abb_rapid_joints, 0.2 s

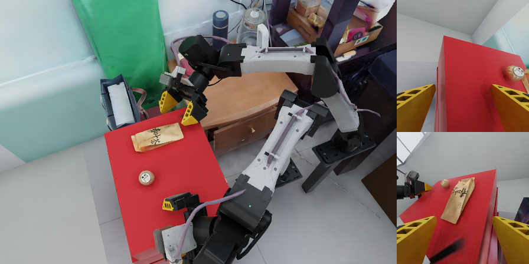R joints 55 127 116 -25 -61 -9, 198 388 268, -50 82 -27, 84 38 -38, 93. L joints 124 85 77 -54 48 20, -84 499 250, 44 67 -60, 87 -17 46, 93. Camera -241 468 916, 48 -16 -86, -38 -92 -4
T_ROB_R: MoveAbsJ [55.0,126.9,116.4,-25.1,-61.3,-8.6], vmax, fine, tool0;
T_ROB_R: g_MoveTo 93.3;
T_ROB_L: MoveAbsJ [123.7,85.2,77.0,-54.3,48.0,20.0], vmax, fine, tool0;
T_ROB_L: g_MoveTo 93.2;

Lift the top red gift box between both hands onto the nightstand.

T_ROB_R: MoveAbsJ [54.6,127.2,114.1,-25.3,-62.7,-9.8], vmax, fine, tool0;
T_ROB_R: g_MoveTo 94.0;
T_ROB_L: MoveAbsJ [123.3,84.8,76.4,-54.3,48.3,22.3], vmax, fine, tool0;
T_ROB_L: g_MoveTo 93.9;
